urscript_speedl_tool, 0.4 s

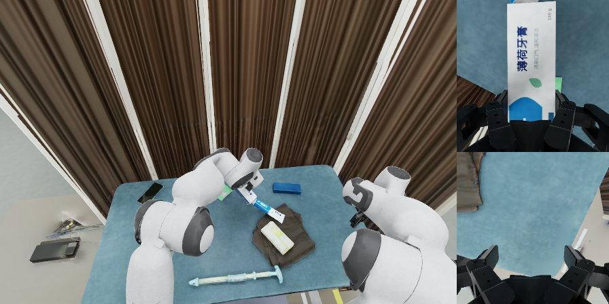R 558 935 499, 0 100 -1, 90 0 43, 85. L 38 973 741, -17 94 29, -70 10 -71, 55. Camera 1138, -1 71 71, 100 1 0

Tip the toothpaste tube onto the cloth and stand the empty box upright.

speedl(in_tool([0.000, 0.000, 0.000, 0.00, 0.00, 0.00]), a=5) # right
rq_move(1) # right
speedl(in_tool([-0.055, 0.132, -0.031, -0.03, 0.61, -0.25]), a=5) # left
rq_move(90) # left
